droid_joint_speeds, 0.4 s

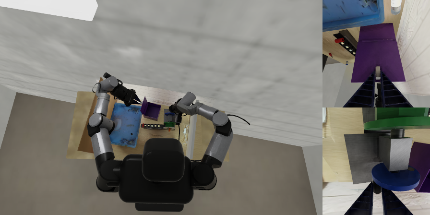R joints 94 -172 -86 -81 85 -51 -37, 433 -112 90, 0 17 -99, 2 99 17, 17. L joints -73 39 -44 -29 107 91 15, 465 144 185, -14 -60 -79, 97 -26 2, 12. Camera 66 -12 1362, 30 0 -95, 2 -100 1

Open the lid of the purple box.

[0.00, 0.00, 0.00, 0.00, 0.00, 0.00, 0.00, 1.00, 0.01, 0.12, -0.08, -0.23, -0.02, -0.05, -0.15, 0.73]
